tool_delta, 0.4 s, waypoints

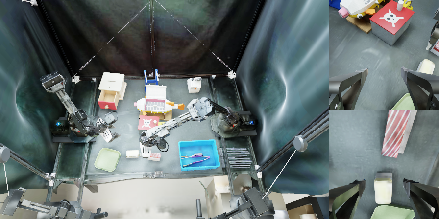R -117 1275 501, -20 98 -1, 4 0 -100, 57. L -271 1208 599, 57 74 36, 55 -2 -83, 57. Camera 1340, 1 85 53, 100 -1 0

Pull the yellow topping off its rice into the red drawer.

R500500500500500500501 L463599515461508544501
